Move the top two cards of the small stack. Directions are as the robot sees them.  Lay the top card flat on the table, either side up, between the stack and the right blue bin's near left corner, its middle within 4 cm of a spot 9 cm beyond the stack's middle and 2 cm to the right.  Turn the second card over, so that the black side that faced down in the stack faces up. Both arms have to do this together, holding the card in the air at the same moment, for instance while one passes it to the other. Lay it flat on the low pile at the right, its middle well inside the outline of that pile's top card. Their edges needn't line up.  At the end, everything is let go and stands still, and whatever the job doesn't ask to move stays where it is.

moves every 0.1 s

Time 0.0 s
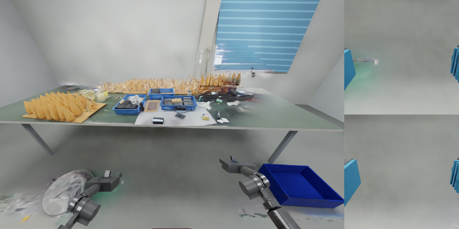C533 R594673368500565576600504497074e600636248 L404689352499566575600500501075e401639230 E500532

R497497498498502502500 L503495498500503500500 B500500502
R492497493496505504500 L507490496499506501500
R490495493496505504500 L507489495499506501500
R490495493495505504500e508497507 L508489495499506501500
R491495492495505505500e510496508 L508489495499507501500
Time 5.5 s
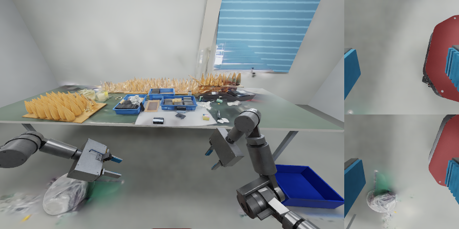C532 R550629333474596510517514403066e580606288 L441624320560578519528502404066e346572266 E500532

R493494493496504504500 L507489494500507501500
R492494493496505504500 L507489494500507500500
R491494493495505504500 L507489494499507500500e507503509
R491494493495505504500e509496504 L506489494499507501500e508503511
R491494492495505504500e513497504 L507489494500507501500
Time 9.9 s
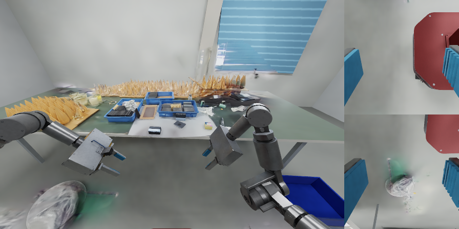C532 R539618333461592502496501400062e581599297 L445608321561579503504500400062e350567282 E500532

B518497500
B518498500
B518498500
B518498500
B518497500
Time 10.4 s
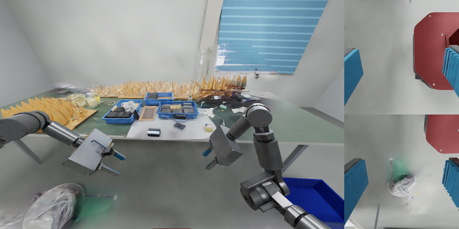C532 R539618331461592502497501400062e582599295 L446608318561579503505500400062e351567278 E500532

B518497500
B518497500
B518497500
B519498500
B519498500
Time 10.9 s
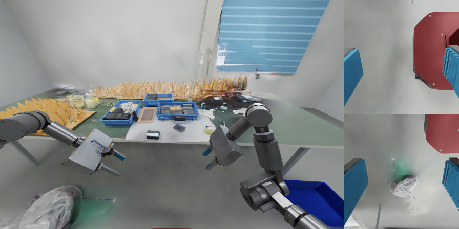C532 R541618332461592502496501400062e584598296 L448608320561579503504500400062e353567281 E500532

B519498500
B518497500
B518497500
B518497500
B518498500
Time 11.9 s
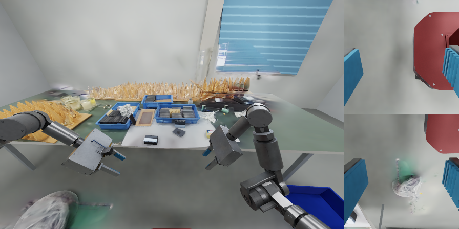C532 R540618333461592503495501400062e582599296 L446609321561579502503500400062e351568283 E500532

B518498500
B518498500
B519498500
B519497500
B519497500
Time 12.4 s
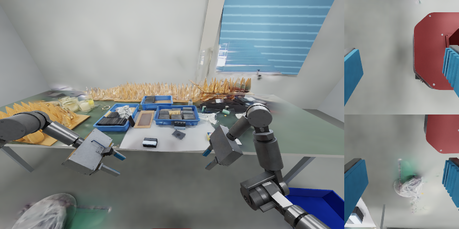C532 R541619334461592502497501400062e584600298 L448609321561579503505500400062e353568281 E500532

B518497500
B518497500
B518498500
B518498500
B518498500
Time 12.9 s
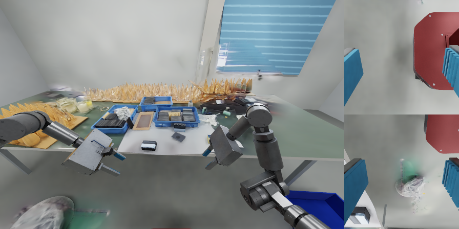C532 R541618330461592502496501400062e583598294 L447608318561579502504500400062e352567279 E500532

B518497500
B518497500
B518497500
B518498500
B518498500
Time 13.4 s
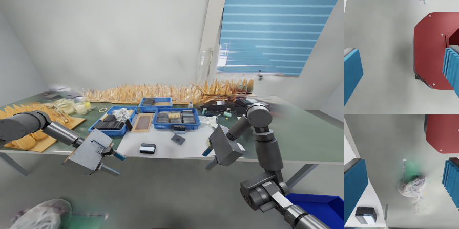C532 R544618331461592502496501400062e586599295 L450608319561579503504500400062e356567279 E500532

B518498500
B519497500
B519497500
B519497500
B518497500
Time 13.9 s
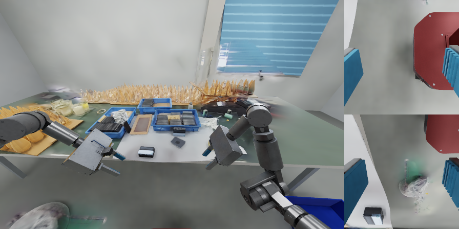C532 R542615332461592503495501400062e584596295 L448605321561579502503500400062e353564283 E500532

B518498500
B518498500
B518498500
B518497500
B518497500
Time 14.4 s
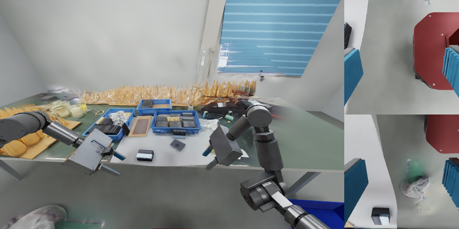C532 R538618331461592502496501400062e581599295 L445608319561579503504500400062e350567280 E500532

B518497500
B518498500
B518498500
B519498500
B519497500
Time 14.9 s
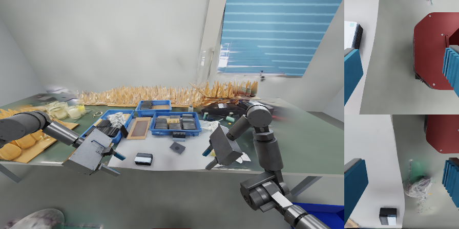C531 R542615335461592502496501400062e585596298 L449605322561579503504500400062e354564283 E500532

B519497500
B518497500
B518498500
B518498500
B518498500
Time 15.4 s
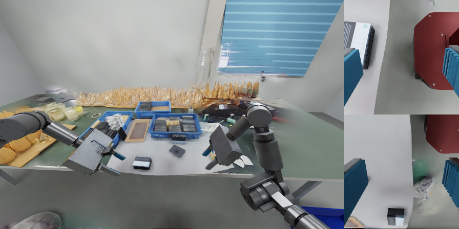C532 R540617334461592503496501400062e582598298 L446607322561579502504500400062e351566283 E500532

B518497500
B518497500
B518497500
B518497500
B518498500
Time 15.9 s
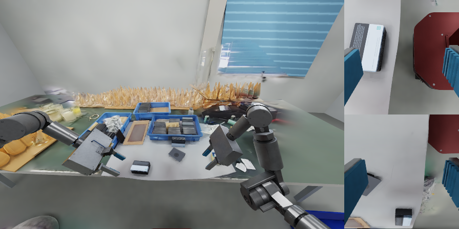C532 R539620334461592502496501400062e581601298 L445611322561579503504500400062e351570283 E500532

B518498500
B518498500
B519497500
B519497500
B519497500
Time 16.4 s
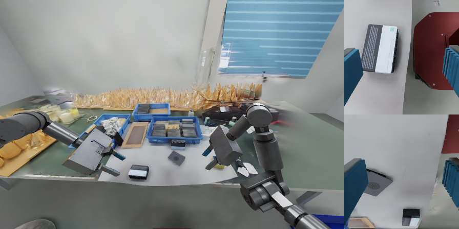C532 R541617333461592502496501400062e583598296 L447608321561579502504500400062e353566282 E500532

B518498500
B518498500
B518498500
B518497500
B518497500
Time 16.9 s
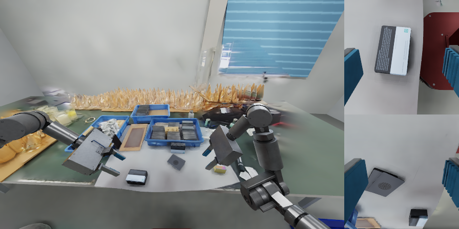C532 R540618332461592503496501400062e582599295 L446609320561579502504500400062e351567281 E500532

B518497500
B518497500
B518498500
B518498500
B514498500
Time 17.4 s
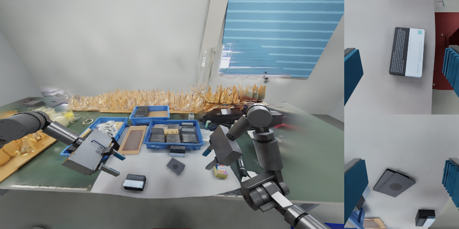C531 R544616336461592502497501400062e586597299 L450607323561579503505500400062e356566283 E500532

B509499500
hold
hold
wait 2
L502503499499500502500e503501504
L506512496497502505500e511505512
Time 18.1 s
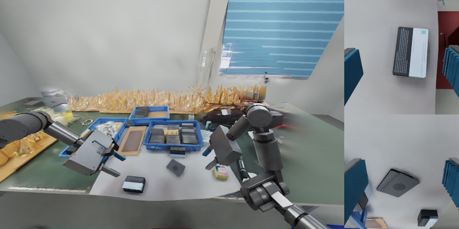C532 R540618333461592502497501400062e583599297 L447610320559580501504499400062e355568283 E500532

L510522492496504509500e522510521
L513529489495505514500e533513528
L515533489496507518500e544514533
L516531491498507520500e552512533
L516526493501506521500e557509530
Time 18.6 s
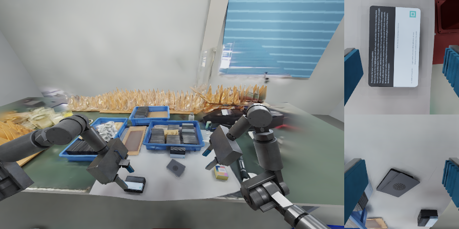C532 R540618333461592502497501400062e583599297 L454625315532594491497492400062e375574297 E500532

L515519496504506521500e559506525
L514512500507505520500e557503520
L513505503508504517500e551500514
L510501503508503512500e539498508
L506499502505501507500e523499504
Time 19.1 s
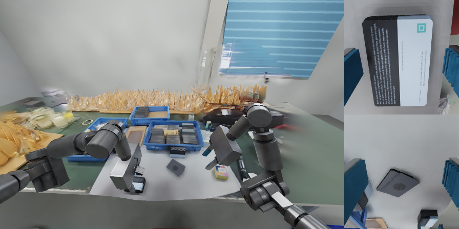C532 R540618333461592502497501400062e583599297 L460630315503600501492501400062e399575306 E500532

L502499501502500503500e509499501
hold
hold
hold
hold
L500502501500500500507
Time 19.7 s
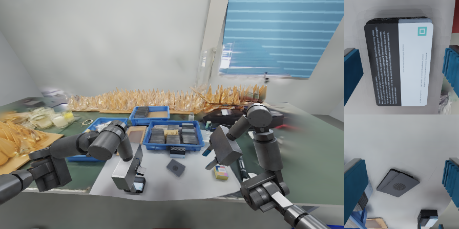C532 R540618333461592502497501400062e583599297 L461630316501600502492502400064e401575306 E500532

L500504501500500500507
L501504500e507519496
L501504500e510523495
L501505500
L501504501
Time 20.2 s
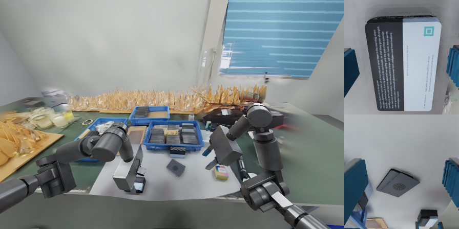C532 R540618333461592502497501400062e583599297 L460632316500600502492502400068e404582305 E500532

L501504501e509518495
L500504500e512523493
L501503499
hold
hold
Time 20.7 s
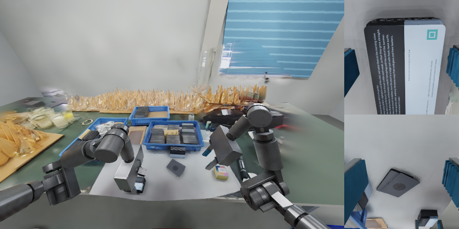C532 R540618333461592502497501400062e583599297 L461633317501600502492502400068e406587303 E500532

hold
hold
L500500500500500500480
L499500500500500500480
L500500500500500500492
hold
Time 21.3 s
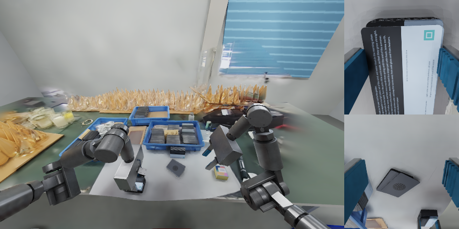C532 R540618333461592502497501400062e583599297 L461633317501600502492502400053e407587303 E500532

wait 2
L500494500500500500506
L500488500
L500485500e513504498
L500492500e511508497
hold
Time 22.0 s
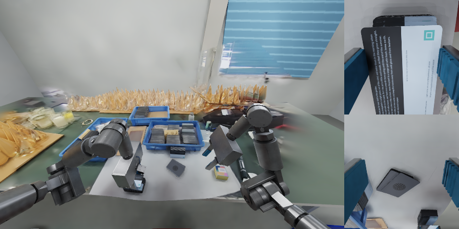C532 R540618333461592502497501400062e583599297 L460628317500600502492502400053e410587303 E500532

hold
hold
L502500505
L503500510
L504501513
L504501513500501500500e511504498
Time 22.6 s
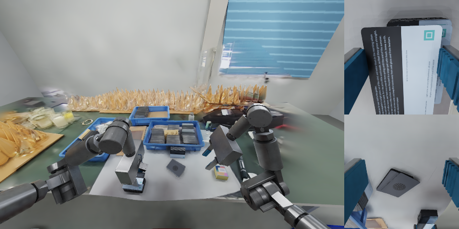C532 R540618333461592502497501400062e583599297 L462629321500600502491502400053e411587303 E500532

L504500512e512506497
L504501511
L504501513
L504501513500501500500
L504500512
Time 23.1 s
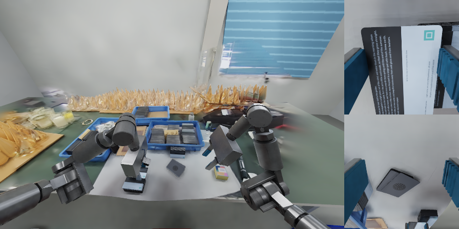C532 R540618333461592502497501400062e583599297 L464630327500600502489502401053e415586304 E500532

L504500512
L504501513
L504501513500501500500e509498500
L505500512e509498500
L505500512
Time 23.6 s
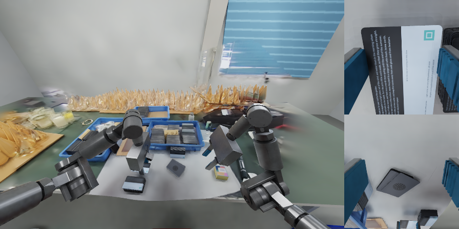C532 R540618333461592502497501400062e583599297 L466630334500600501488501401053e418584304 E500532

L503501512
L503502511500501500500
L502506508
L502509504
L501511502
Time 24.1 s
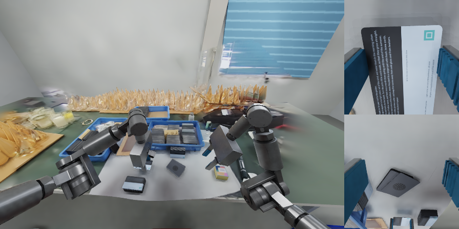C532 R540618333461592502497501400062e583599297 L467632338501600502488502401053e419582304 E500532

L500512500
L500513500
L500512500
L500508500
L500505500
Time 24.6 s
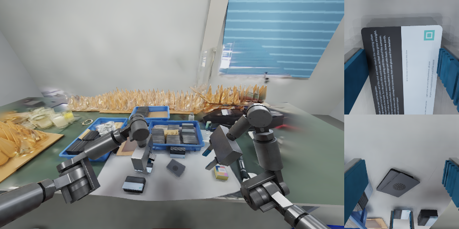C532 R540618333461592502497501400062e583599297 L467638338501600502488502401053e419585303 E500532

L500505500
L499504500e502507497
L500503500e502507497
L500501500500500500514
L500500500500500500508
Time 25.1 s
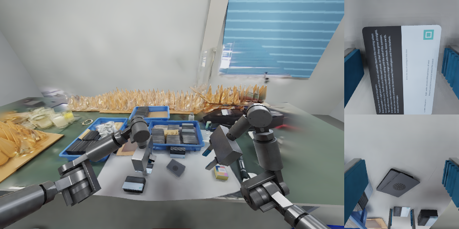C532 R540618333461592502497501400062e583599297 L467639338501600502488502401062e419587303 E500532

hold
hold
hold
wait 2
L500494500
L500489500
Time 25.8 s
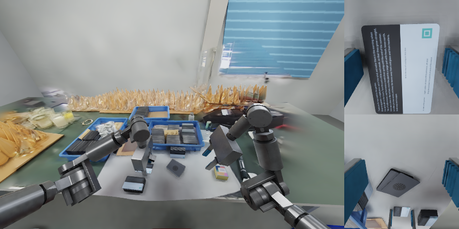C532 R540618333461592502497501400062e583599297 L467638338500600502488502401062e420587303 E500532

L500487500
L500486500
L500486500
L500486500
L500492500
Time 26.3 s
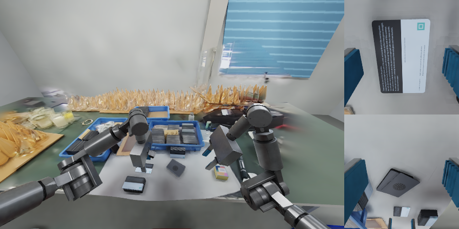C532 R540618333461592502497501400062e583599297 L467632338500600502488502401062e420583304 E500532

hold
hold
hold
L499500494
L497500489
L495500487500499500500
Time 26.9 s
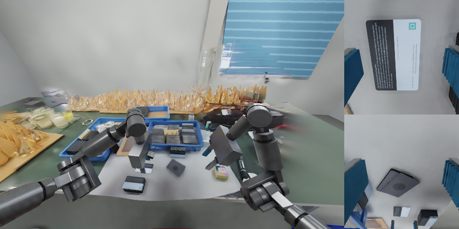C532 R540618333461592502497501400062e583599297 L466631335501600502488502401062e419584304 E500532

L496500487
L496501486
L496500486
L496500487
L496500487500499500500
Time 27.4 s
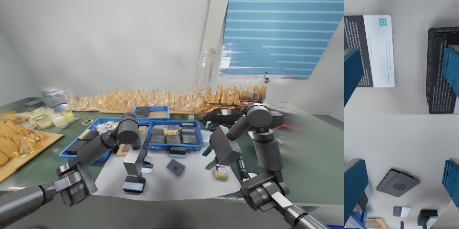C532 R540618333461592502497501400062e583599297 L465630328501600502489502401062e417589302 E500532

L495500487500499500504
L496500488
L497500492
L498500493
L498500491
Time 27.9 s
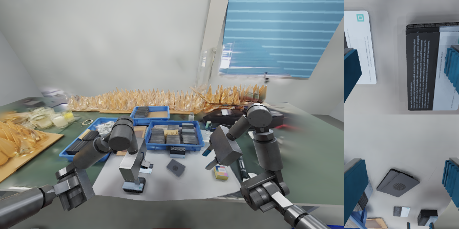C532 R540618333461592502497501400062e583599297 L463630323501600502490502401065e416591301 E500532

L497500491500499500500
L498501495
L499501496e495498501
L498500494e495498501
L498500494
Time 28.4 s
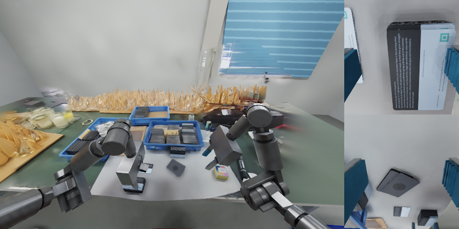C532 R540618333461592502497501400062e583599297 L462630320501600502491502400065e415593301 E500532

L498500495
L499500496
L499501496
L499502496
L499502496
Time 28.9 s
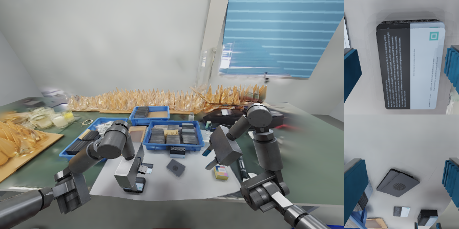C532 R540618333461592502497501400062e583599297 L462631317501600502491502400065e414594300 E500532

L499502496
L499502497
L499503498
L499504499
L500504500
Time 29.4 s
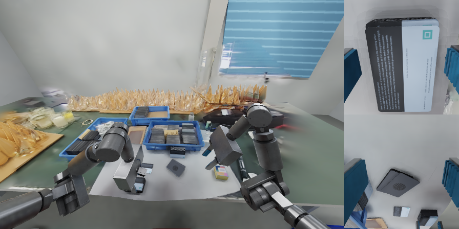C532 R540618333461592502497501400062e583599297 L461632316500600502491502400065e414595300 E500532

L500504500
L500504500
L500504500
L500503500
L500502500
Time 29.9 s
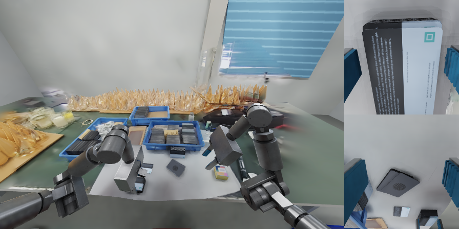C532 R540618333461592502497501400062e583599297 L461634316500600502491502400065e413596299 E500532

hold
hold
hold
L500500500500499500483
L499500500500499500483
L500500500500500500493
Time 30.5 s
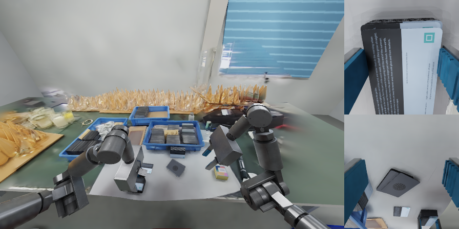C532 R540618333461592502497501400062e583599297 L461634316500600502491502400053e413596299 E500532

hold
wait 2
L500494500500500500506
L500488500
L500486500
L500492500
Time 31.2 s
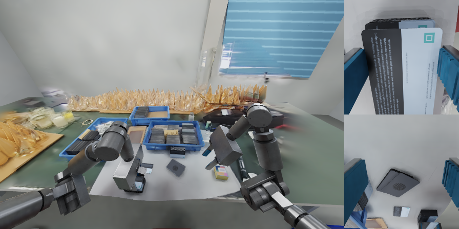C532 R540618333461592502497501400062e583599297 L461630316500600502491502400053e414594300 E500532

L500497500
hold
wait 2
R495498502500500503500 L503496503500499495500
R491496503500500507500 L507493506499499490500
R490496503500499509500 L508492508499499489500
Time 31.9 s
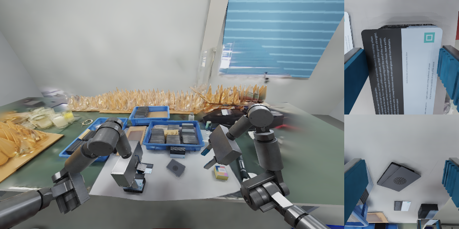C532 R538617334455589502497501400062e583599297 L463628318509600502492502400053e412594300 E500532

R490496503500499508500e512503499 L508491508499499489500
R490496504500500508500e513503499 L508491507500500489500
R490496504501500508500 L508491507500500489500e487500500
R490496503501500508500 L508491508499499489500e487500499
R490496503500500508500 L508491508499499489500
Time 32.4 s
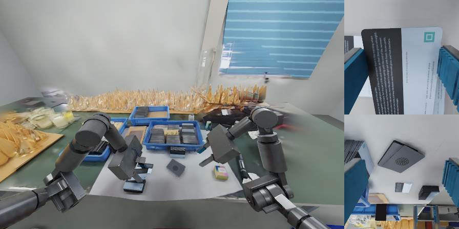C532 R532615336442582502498501400062e587601296 L467623322529596501494503400053e407595299 E500532

R490496504500500509500 L508491507499499489500
R490496504500499509500 L508491507499499489500
R490497503500499508500e507504497 L508491508500499489500
R490496503500500508500e508504497 L508492507500499489500
R490496504500500508500 L508492507499500489500
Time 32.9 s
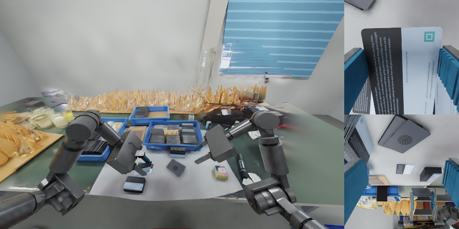C532 R527612338430572502498501400062e588604294 L471618326548587501495504400053e404598297 E500532

R490496504500500508500 L508491507499500489500
R490496503500500508500 L508491508499499489500
R490496503500500508500 L508491508499499489500
R490496503500500508505 L508491507499499489500
R490496503500499509505 L508491507500499489500
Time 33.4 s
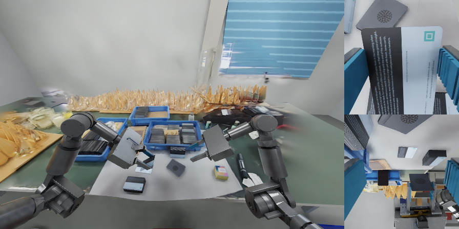C532 R522610339420560501499501400065e588607292 L476613330565576501497504400053e402602294 E500532

R489496503500499509500e505505496 L508491507500499489500
R490496504500500508500e506505496 L508491507499499489500
R491496504500500508500 L508491507499499489500
R490496503500500508500 L508491508499499489500
R490496503500500508500 L508491508499500489500
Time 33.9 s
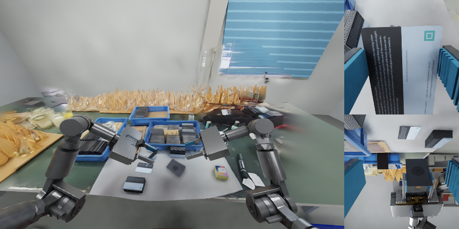C532 R516608341412547501499500400066e588610290 L480608334579561501499504400053e403606291 E500532

R490495504500500508500 L508490507499500489500
R490496504500500508500 L508490507499499489500
R490496503500500508500e503504496 L508491507499499489500
R490496503500500509500e504504496 L508491507500499489500
R490496504500500509500 L508491507500499489500
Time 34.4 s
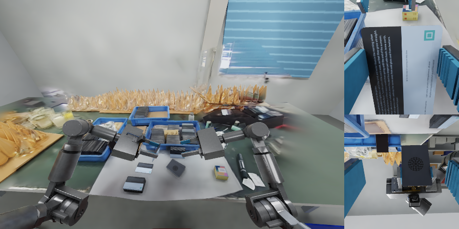C532 R511606343406533500500500400066e588612288 L484603338590544502501503400053e405609288 E500532

R490496503500499508500 L508491507499499489500
R490495503500499508500 L507491507499500489500
R494497502500500505500 L504494504499500493500
R495498502500500504500 L504494504499499494500
R494497502500500505500e504501499 L505494505500499493500
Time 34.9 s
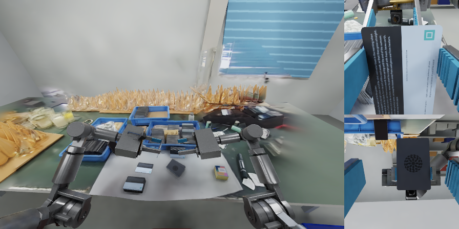C532 R507604344402522500500501400066e586613287 L487599341596529503502502400053e407612286 E500532

R494497502500500505500e505501499 L505494505500500493500
R495498502500500505500 L505495504499500494500
R494498502500500505500 L505494504499500494500
R494498502500500504500 L504495504500500494500e498502498
R495498502500500503500 L503496503500500495500e497502498
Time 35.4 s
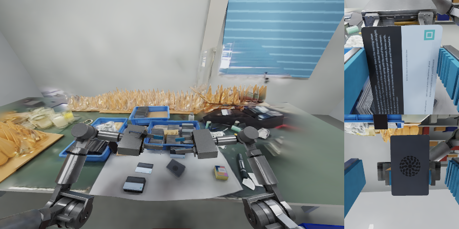C532 R504603345401514500501501400066e586613286 L489596343598518503502502400053e409613286 E500532

R496498501500500503505 L503497503500499496500
R497498501500500503505e504500500 L503496503500499496500
R497498501500500503500e506500500 L503496502499500496500
R497499502500500503500 L502497502499500496500
R497499501501500503500 L502497502500500496500
